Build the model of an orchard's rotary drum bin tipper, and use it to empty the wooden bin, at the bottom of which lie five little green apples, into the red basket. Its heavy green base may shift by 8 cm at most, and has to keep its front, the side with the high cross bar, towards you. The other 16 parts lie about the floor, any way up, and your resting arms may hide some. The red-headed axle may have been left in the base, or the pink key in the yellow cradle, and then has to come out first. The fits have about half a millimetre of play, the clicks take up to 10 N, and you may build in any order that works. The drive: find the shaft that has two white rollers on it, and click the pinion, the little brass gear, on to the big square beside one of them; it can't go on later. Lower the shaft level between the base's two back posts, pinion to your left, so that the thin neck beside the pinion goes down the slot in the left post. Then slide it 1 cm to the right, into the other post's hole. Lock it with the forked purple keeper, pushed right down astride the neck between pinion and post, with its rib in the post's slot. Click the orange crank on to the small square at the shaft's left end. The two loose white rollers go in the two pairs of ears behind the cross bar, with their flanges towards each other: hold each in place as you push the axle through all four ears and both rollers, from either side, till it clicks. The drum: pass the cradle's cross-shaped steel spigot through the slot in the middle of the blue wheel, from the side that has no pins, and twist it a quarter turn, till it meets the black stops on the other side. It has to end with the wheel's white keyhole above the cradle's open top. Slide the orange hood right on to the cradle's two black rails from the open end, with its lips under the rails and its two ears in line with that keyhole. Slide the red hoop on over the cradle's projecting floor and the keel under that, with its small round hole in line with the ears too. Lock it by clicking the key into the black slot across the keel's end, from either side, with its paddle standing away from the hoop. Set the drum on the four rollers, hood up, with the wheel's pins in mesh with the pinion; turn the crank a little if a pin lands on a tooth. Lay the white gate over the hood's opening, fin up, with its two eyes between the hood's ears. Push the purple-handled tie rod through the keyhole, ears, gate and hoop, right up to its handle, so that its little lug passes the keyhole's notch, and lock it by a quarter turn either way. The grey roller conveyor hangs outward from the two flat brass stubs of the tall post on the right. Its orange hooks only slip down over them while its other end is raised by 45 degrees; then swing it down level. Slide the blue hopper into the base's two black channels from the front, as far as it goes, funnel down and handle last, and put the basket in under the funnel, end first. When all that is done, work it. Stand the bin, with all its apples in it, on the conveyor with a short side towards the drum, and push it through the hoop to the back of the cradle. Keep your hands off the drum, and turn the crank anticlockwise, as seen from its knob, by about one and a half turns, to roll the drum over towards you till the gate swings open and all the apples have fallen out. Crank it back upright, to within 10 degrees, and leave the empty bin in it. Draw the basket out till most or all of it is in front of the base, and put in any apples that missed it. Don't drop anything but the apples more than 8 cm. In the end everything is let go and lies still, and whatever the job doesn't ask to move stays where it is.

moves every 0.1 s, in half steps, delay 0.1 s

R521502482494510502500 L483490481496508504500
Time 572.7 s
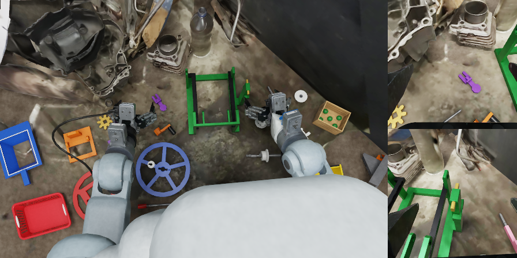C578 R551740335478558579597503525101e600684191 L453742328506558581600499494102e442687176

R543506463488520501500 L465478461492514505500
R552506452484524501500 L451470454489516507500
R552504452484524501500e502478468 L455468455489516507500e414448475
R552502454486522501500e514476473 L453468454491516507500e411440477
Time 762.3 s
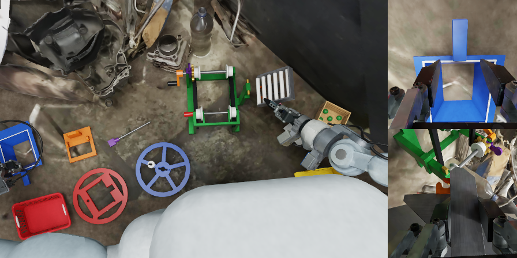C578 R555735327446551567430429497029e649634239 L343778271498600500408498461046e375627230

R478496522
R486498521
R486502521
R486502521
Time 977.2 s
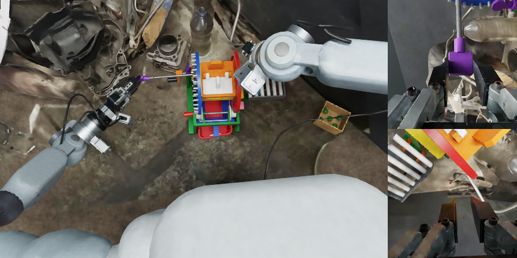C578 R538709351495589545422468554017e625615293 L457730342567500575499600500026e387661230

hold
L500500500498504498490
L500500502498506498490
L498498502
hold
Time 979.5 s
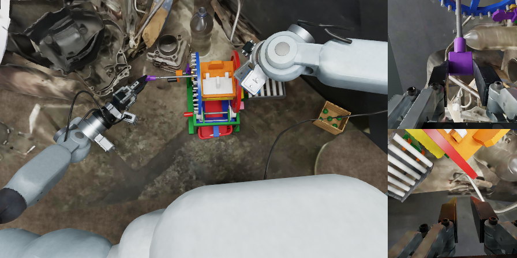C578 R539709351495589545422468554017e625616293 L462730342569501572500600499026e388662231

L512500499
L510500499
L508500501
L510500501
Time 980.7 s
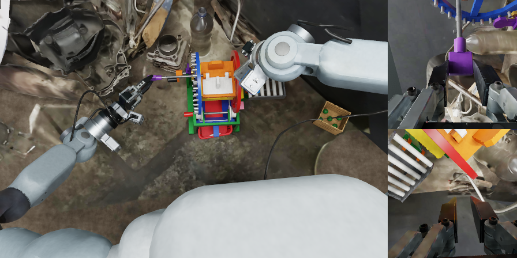C578 R539709351495589545422468554017e625616293 L467730343569501572500600499026e389663231

L510500501
L508500501
L508500501
L510500501
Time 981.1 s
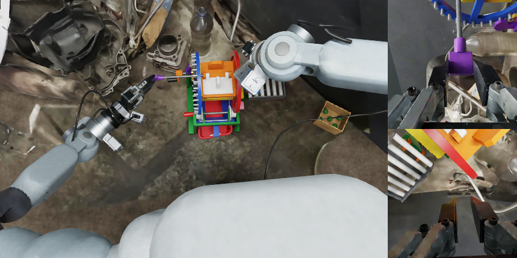C578 R539709351495589545422468554017e625616293 L468730343569501572500600499026e389663231

L510500501
L506500498
hold
hold
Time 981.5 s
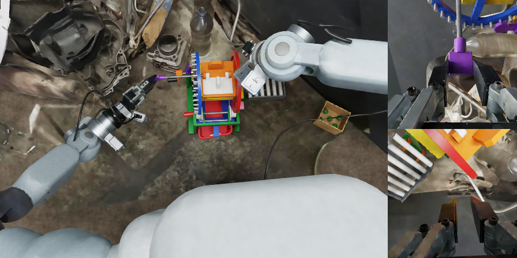C578 R539709351495589545422468554017e625616293 L469730343569501572500600499026e389664232

hold
L508500501
L514500501502500500490
L512500501
L510500501
L510500501
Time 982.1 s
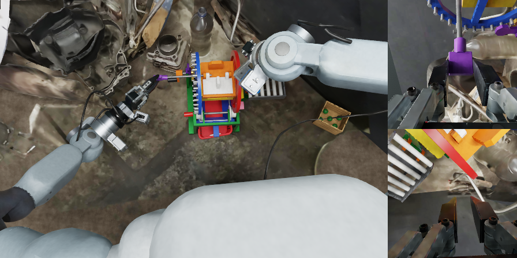C578 R539709351495589545422468554017e625616293 L471730343569500572500600500026e390665232

L512498499
L514498499
L514500501
L512500501
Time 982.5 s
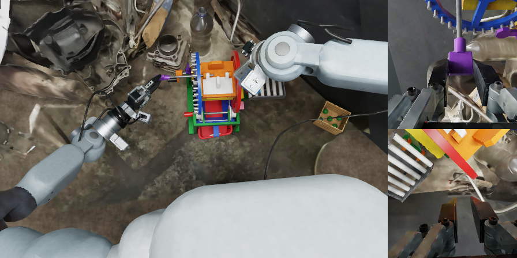C578 R539709351495589545422468554017e625616293 L473730343569500572500600500026e390665232

L512500501
L514500501
L514498501
L512498501
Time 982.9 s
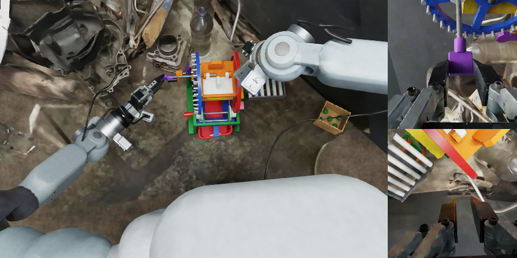C578 R539709351495589545422468554017e625616293 L475730343569500572500600500026e391666232

L514500501
L512500501
L514498501
L514498501
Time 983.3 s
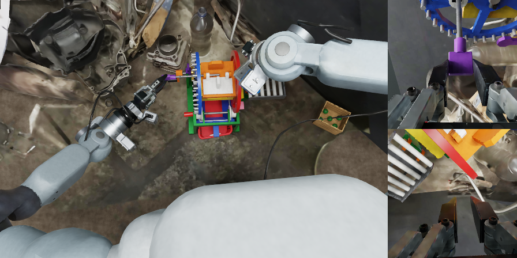C578 R539709351495589545422468554017e625616293 L477730343569500572500600500026e392667232

L512498499
L512500501
L516500501
L514498501
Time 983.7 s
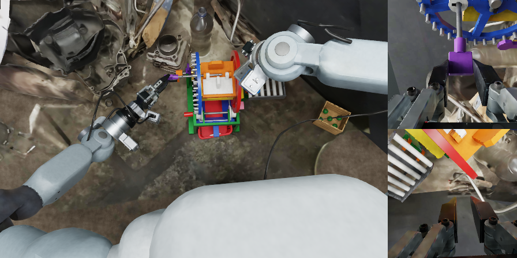C578 R539709351495589545422468554017e625616293 L480730343569500572500600500026e392667233

L508498501
L508500501
L510500501
L508498501
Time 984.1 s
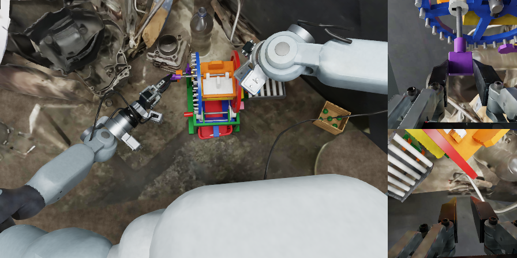C578 R539709351495589545422468554017e625616293 L482730343569500572500600500026e393668233

L508498501
L508500501
L512500501
L512500501
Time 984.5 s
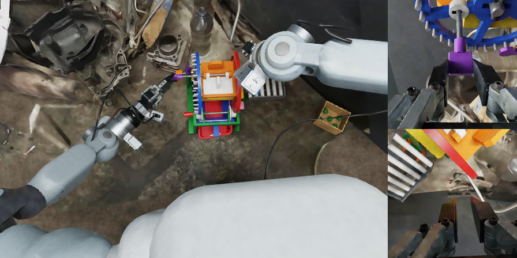C578 R539709351495589545422468554017e625616293 L483730343569500572500600500026e393668233

L512498501
L510498501
L510498501
L508498501
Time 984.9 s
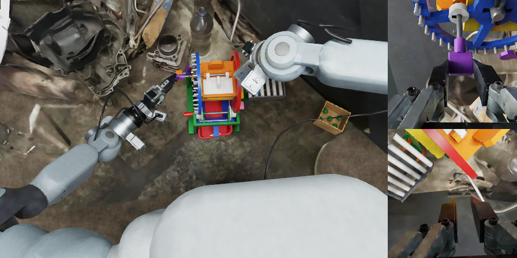C578 R539709351495589545422468554017e625616293 L485730343569500572500600500026e394669233

L508498501
L510500501
L514500501
L516498501
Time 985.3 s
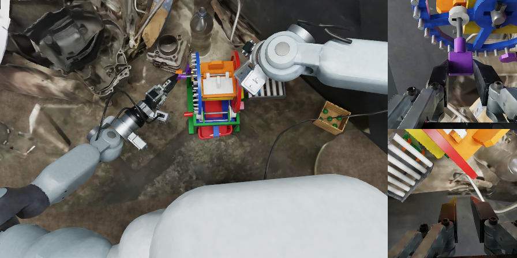C578 R539709351495589545422468554017e625616293 L486730343569500572500600500026e394669234

L512498501
L510498501
L510498501
L512498501
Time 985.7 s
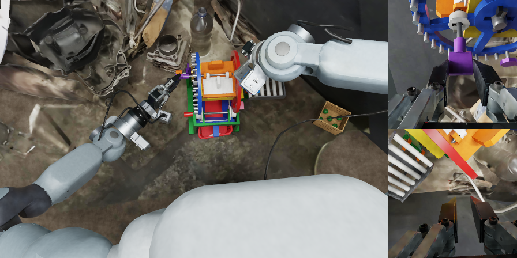C578 R539709351495589545422468554017e625616293 L488730344569500572500600500026e395670234

L512498501
L510498501
L510498501
L510498501
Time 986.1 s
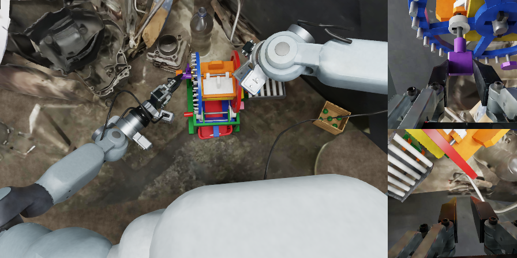C578 R539709351495589545422468554017e625616293 L490730344569500573500600500026e395671234

L510498501
L512498501
L516500501
L514498501
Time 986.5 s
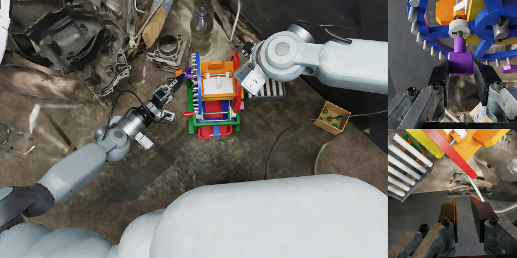C578 R539709351495589545422468554017e625616293 L492730344569500572500600500026e396671235

L510498501
L508498501
L508498501
L508498501
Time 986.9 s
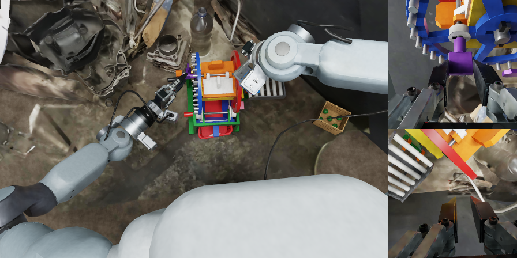C578 R539709351495589545422468554017e625616293 L493730344569500573500600500026e397672235

L506500500
L504500500
hold
hold
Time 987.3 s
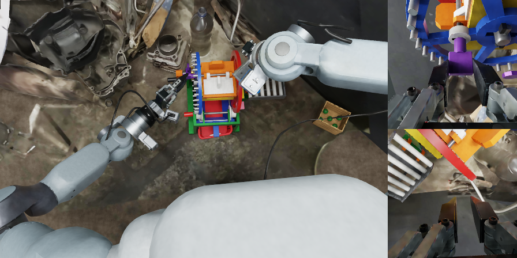C578 R539709351495589545422468554017e625616293 L494730344569500572500600500026e396672235

L502500500484500499490
L502500500468500498490
L500498498464500497490
L500498498464500497490
L500498498464500499490
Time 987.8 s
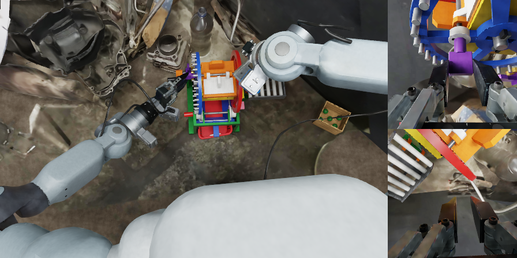C578 R539709351495589545422468554017e625616293 L494730344569514571502598478026e393668234

L500498498464500499490
L500498498464500497490
L500498498464500497490
L500498498464502499490
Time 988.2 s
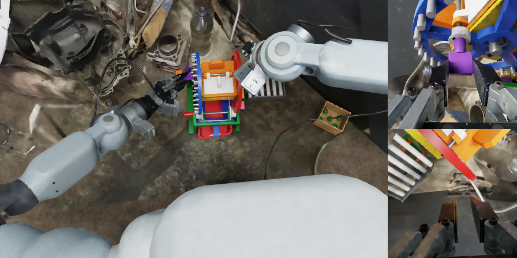C578 R539709351495589545422468554017e625616293 L494731344569532565504588453026e389662235

L500498498464502499490
L500498500464500499490
L500498498464500499490
L500498498464500499490
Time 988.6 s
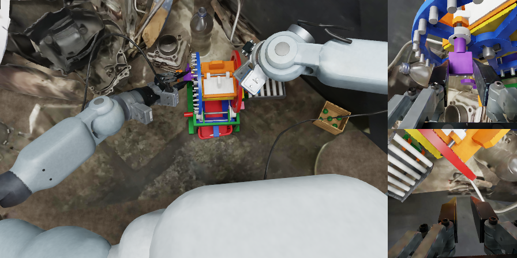C578 R539709351495589545422468554017e625616293 L494731344569546555505574433026e388659238

L500498500464500497490e509504519
L500498500464500497490e512508523
L498500502464500497490
L498500504464500499490
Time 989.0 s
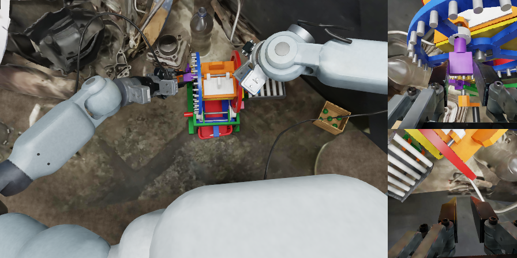C578 R539709351495589545422468554017e625616293 L494731343570559539505550414026e389659244

L498500504464498499490
L498498504464498499490
L498500504464498497490
L498500506466498497490
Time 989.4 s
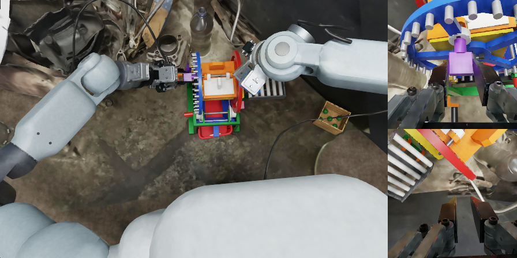C578 R539709351495589545422468554017e625616293 L494731342571566524506528404026e392660251

L496500506468498498490
L496500506484500499490
L496500506
L498500504
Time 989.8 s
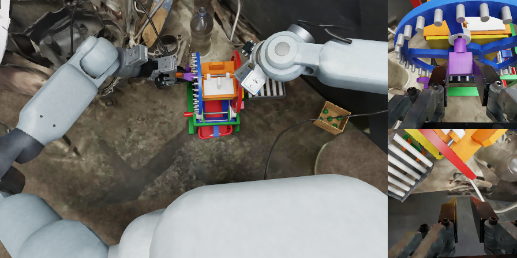C578 R539709351495589545422468554017e625616293 L494731342572569511506509401026e396660258

hold
hold
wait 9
L500500500500500500517
L502500500500500500517
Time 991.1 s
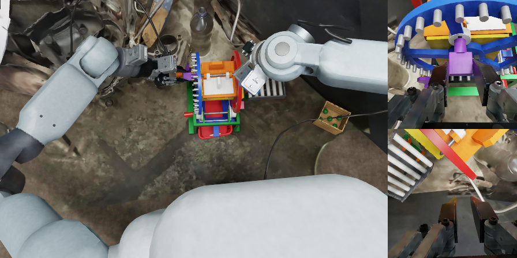C578 R539709351495589545422468554017e625616293 L494731342572569511506509401026e396660258

L502500498500500500515
L502498496500500500506
L484482495
L467466491
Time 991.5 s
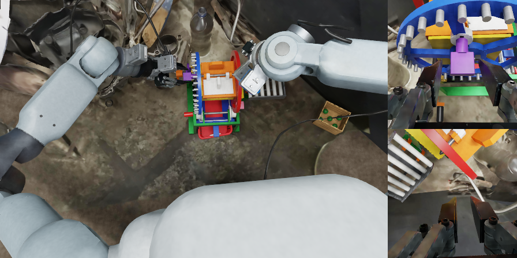C578 R539709351495589545422468554017e625616293 L494730343572569511507509401042e395659257

L458466497508500503500
L462474497514500503500
R521518494500498502511e520520479 L472492496524498506500
R541536487500498504511e539526459 L478508498531496508500
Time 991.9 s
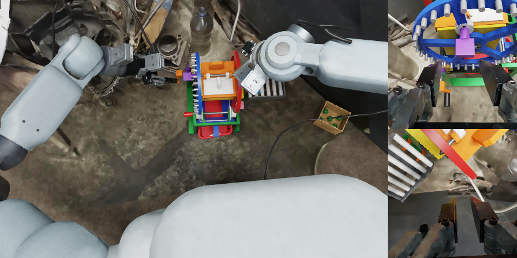C578 R539709351494589546422467553019e626616292 L485725344570569518508517402042e390655252

R554550478498500504508 L486520493533498509500
R550546480 L486526493533498511500
R550548480498500502500 L486536493531496510500
R550548480 L489542491531496508500
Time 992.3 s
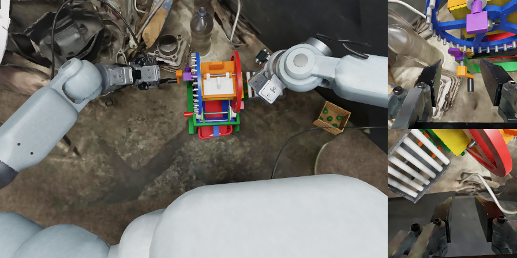C578 R549718349492589546422466553028e634620283 L479729347563567539510542410042e386654243

R552548480500502502500 L489554489529498508500
R554546480 L489560487529498508500
R554548478 L489568489529496508500e513532467
R554548480500502498500 L491574489529494508500e518542471
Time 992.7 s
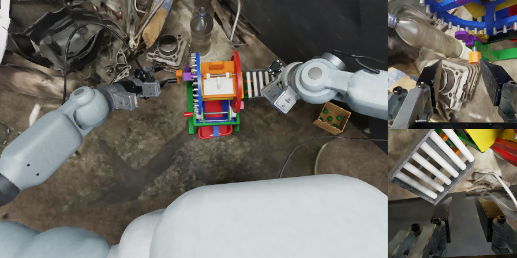C578 R559727345491588546423464553028e639621275 L476738348557559557509565424042e386657236

R556548482500502496500 L493574491527494508500
R554548482500502496500 L493576489525496508500
R556548482500504494500 L495578490523496508500
R556550480501504492500 L493580489521496508500
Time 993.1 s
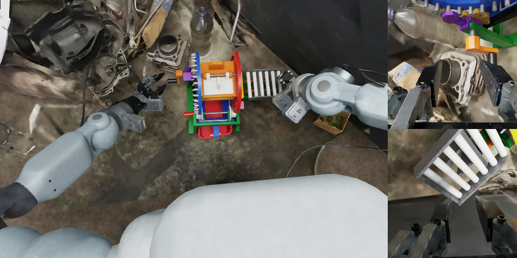C578 R570736342493588547423465553028e642622269 L474750348552547572508581441042e391665233

R556548482501502492500 L493580491521496508500
R557548482499502492500 L493580491521496510500
R557548482499502490500 L495582490519496509500
R556548482501500490500 L495580492519494507500
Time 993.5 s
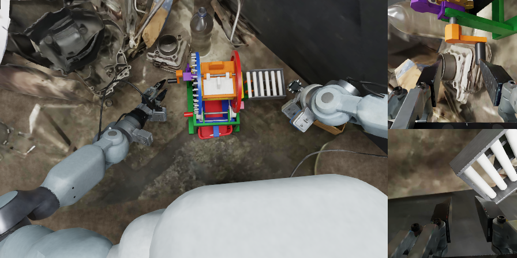C578 R580745339498588548422469554028e643623267 L473764348547535581505590458042e399675232

R557548482499500490500 L493554491510496505500
R560548480499500488500 L493530489
R557546484499500488500 L496504498
R556548480499500488500
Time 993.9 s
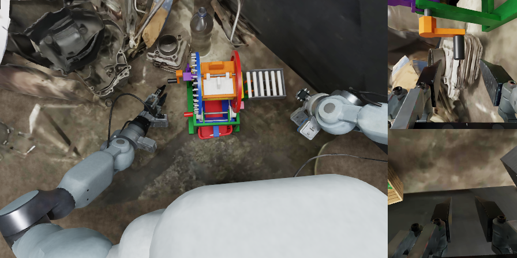C578 R591754335505588548419475553028e644625266 L472772348544531584503593463042e406681233

R555546484499498486500
R556548482497498486500
R555548484497498486500
R557546484497496484500
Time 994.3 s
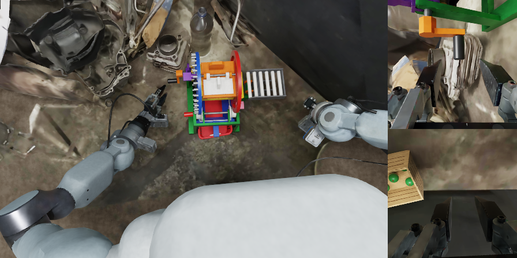C578 R602763332512588547416484552028e643627267 L472772348544531584503593463042e406681233

R551542484497496486500
R545536487497498488500
R537530491497498490500
R520518496498498494500e498514496
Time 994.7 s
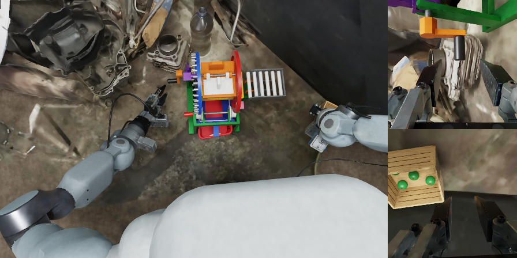C578 R611770329519587545414492551028e641630269 L473772348545531584503593464042e406681233

R518514495498498494500e501514492
R519514493
R519514493498500496500
R514514495498498496500
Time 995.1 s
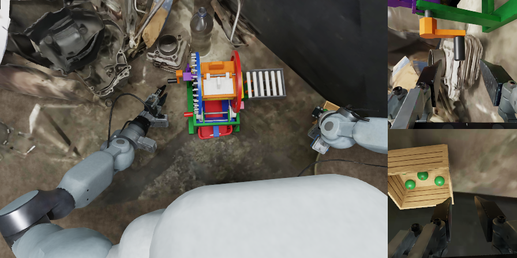C578 R614773328521587545413496550028e641632268 L473772347545531584503593463042e406681233

R512512497498498496500
R512512495498500496500
R512512497498500496500
R512512497498498496500
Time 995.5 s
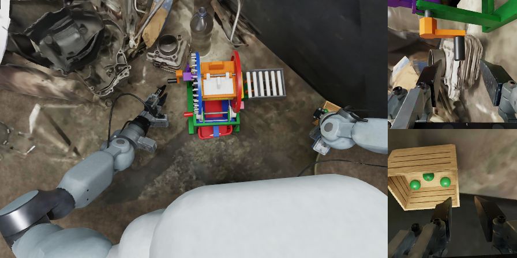C578 R617775327524587544413499549028e640633269 L473772347545531584503593463042e406681233

R510506497
R504504496
hold
hold
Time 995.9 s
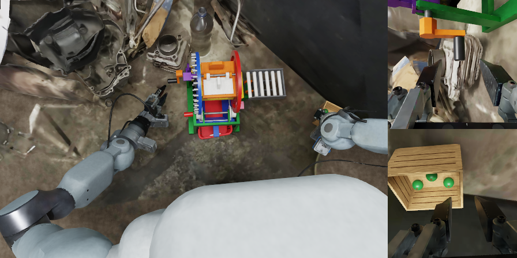C578 R618776327524587544413500549028e640634270 L473772347545531584503593463042e406681233

R505522508
R509536517
R511536519
R513528515
R511524513
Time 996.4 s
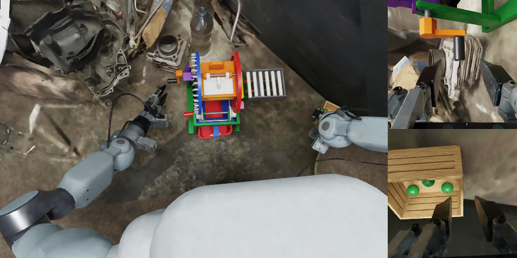C578 R619782330524587544413500548028e637637272 L473772347545531584503593463042e406681233

R509520511
R505516510
R505514508
R504510506
